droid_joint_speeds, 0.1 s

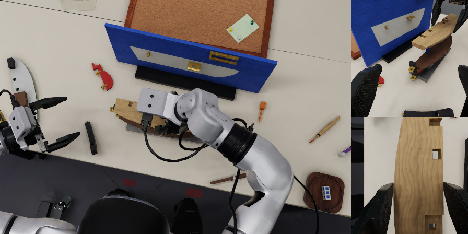R joints -91 -38 63 1 45 59 49, 292 23 134, 2 51 -86, 100 0 2, 53. L joints -10 103 -58 -2 -93 -50 -52, 245 216 160, 59 -78 -20, -80 -60 1, 81. Camera 82 -54 940, 26 5 -96, 20 -98 0

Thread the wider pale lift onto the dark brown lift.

[0.05, 0.01, 0.01, 0.01, 0.00, -0.01, -0.03, 0.84, 0.00, 0.00, 0.00, 0.00, 0.00, 0.00, 0.00, 0.01]
